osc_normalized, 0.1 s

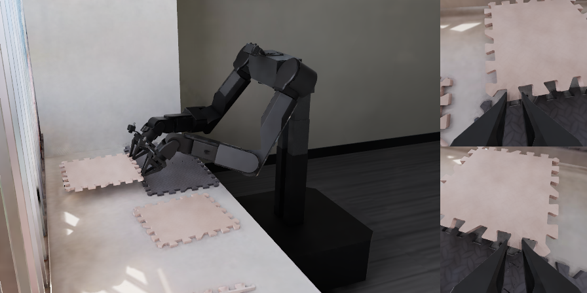R 690 -147 70, 69 21 -70, 29 -96 0, 24. L 684 40 67, 70 -10 -71, -14 -99 0, 24. Base. Camera 1017 1741 801, -34 -88 -34, -93 36 0

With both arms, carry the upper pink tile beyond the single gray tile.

[0.022, -0.106, -0.001, -0.007, -0.001, -0.011, 1.00, 0.030, -0.106, -0.006, -0.006, 0.009, -0.011, 1.00, 0.000, 0.000, 0.000]
